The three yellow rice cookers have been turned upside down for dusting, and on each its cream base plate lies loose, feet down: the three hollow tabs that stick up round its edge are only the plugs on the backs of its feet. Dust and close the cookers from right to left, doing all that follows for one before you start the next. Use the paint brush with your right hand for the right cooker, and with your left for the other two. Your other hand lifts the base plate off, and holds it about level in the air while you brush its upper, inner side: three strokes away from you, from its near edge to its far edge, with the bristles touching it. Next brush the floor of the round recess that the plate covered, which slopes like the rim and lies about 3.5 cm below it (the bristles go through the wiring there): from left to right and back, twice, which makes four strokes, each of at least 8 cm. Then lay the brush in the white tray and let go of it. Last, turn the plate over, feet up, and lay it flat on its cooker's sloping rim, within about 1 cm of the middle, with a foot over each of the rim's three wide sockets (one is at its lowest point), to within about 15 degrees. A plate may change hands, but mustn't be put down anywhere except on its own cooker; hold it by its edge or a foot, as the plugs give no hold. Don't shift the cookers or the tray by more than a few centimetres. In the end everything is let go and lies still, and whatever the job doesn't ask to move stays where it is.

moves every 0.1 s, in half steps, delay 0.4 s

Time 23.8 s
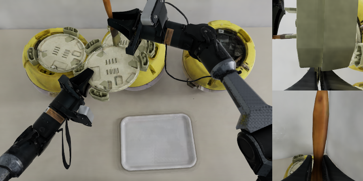C564 R478612358406499533533501594015 L462641337555499584499600502004

R501496501
hold
hold
hold
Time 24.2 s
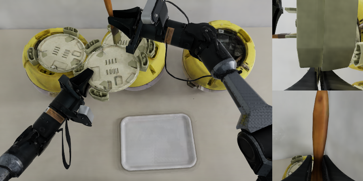C564 R479611358406499534534500594015 L462642337554500584499600501004

R518498507504506507490
R537498515508514511490
R568506526511530517490
R591512534514542520490
R615522538512556519490
R630530538510564519490
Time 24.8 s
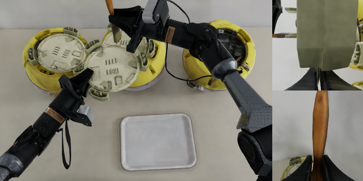C564 R480611359407496536536500593015 L462642337554500584499600501004

R633538530505568514490
R630540522503570511490
R629540514500570508490
R629536509498570507490
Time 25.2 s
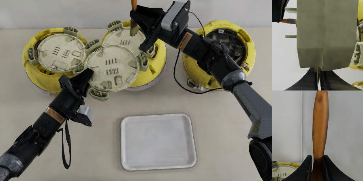C564 R495614366420485558559499581015 L462642337554500584499600501004

R633538502496570501490
R634542495493570498490
R623544489492562494490
R611542484490556493490
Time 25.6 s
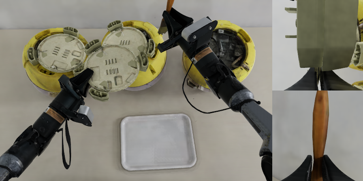C564 R518621371451481585586503550015 L462642337554500584499600501004

R587532480492544491490
R571526478493536493490
R540514484497520494490
R516502487501510496490
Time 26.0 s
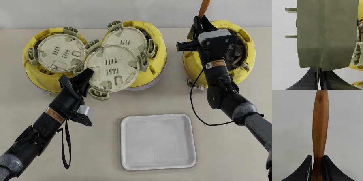C564 R540629371487487598599504513015 L462642337554500584499600501004

R502496490
R497492491506500497490
R496494490
R494494491
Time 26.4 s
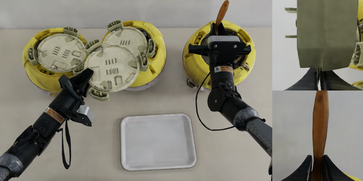C564 R551634370506493600600501494015 L462642337554500584499600501004

R494494494
R494494497
R496496499
hold
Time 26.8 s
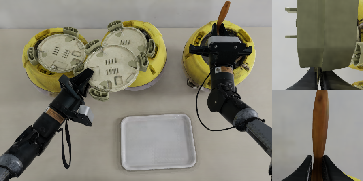C564 R552634369507493599600500493015 L462642337554500584499600501004

hold
hold
hold
R500514503
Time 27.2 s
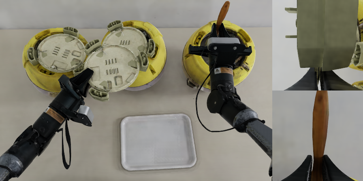C564 R551633368506491599600499494015 L462642337554500584499600501004

R500530506
R500550511
R498570518
R500574520
R501570518
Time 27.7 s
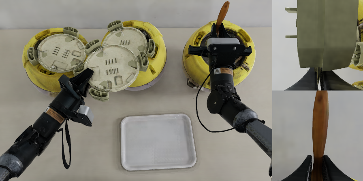C564 R551633368506490599600499494015 L462642337554500584499600501004

R503558514
R504548513
R517532509
R531522506
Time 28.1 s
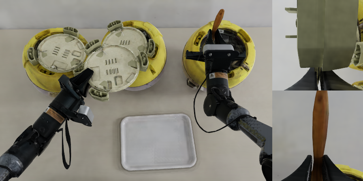C564 R550642370506490599600499494015 L462642337554500584499600501004

R558522505
R576522504493504498490
R593522501493504498490
R600524500493504498490
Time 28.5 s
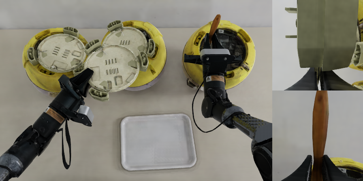C564 R550647371505489599600499495015 L462642337554500584499600501004

R598524500493502498490
R589524500492502500490
R568522501492502500490
R548524501492502500490
